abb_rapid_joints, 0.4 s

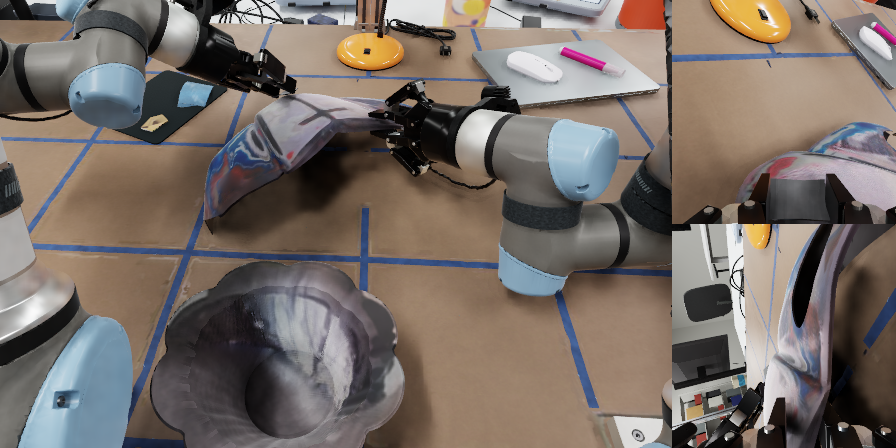R joints 99 -45 134 -245 -57 84, 507 -15 87, 67 65 -34, -33 -15 -93, 22. L joints -80 -118 -123 -6 42 20, 603 144 83, 40 -68 -62, -47 -73 50, 39. Camera -68 11 481, 68 5 -73, 6 -100 -1
T_ROB_R: MoveAbsJ [98.7,-45.4,133.9,-245.5,-56.8,84.0], vmax, fine, tool0;
T_ROB_R: g_MoveTo 22.0;
T_ROB_L: MoveAbsJ [-80.4,-118.1,-123.1,-6.2,42.4,19.6], vmax, fine, tool0;
T_ROB_L: g_MoveTo 38.8;

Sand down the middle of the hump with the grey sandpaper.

T_ROB_R: g_MoveTo 0.3;
T_ROB_L: MoveAbsJ [-82.4,-116.1,-126.2,-0.5,45.6,19.3], vmax, fine, tool0;
T_ROB_L: g_MoveTo 0.0;
